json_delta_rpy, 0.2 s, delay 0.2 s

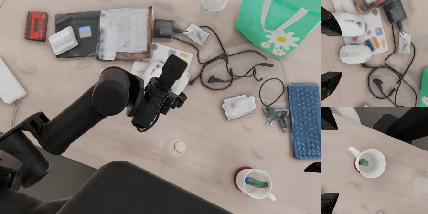R 180 -384 201, -11 33 -94, 96 29 -1, 105. L 344 59 131, 45 -11 -88, -23 -97 0, 67. Camera 151 23 940, 16 6 -99, 34 -94 0

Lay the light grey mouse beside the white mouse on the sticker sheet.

{"done": true}
